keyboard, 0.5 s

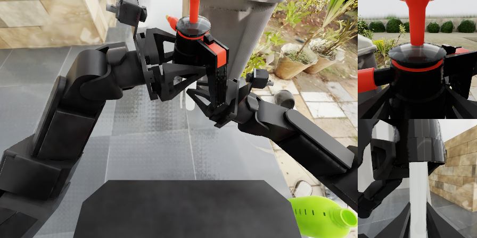R 32 263 230, -92 -32 25, 25 2 97, 20. L 27 190 234, 97 -1 23, 23 1 -97, 66. Base. Camera 756, 0 86 50, 100 0 0

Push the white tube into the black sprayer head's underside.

R> d1 w1 i1 j1 z40 L> d1 s1 x10
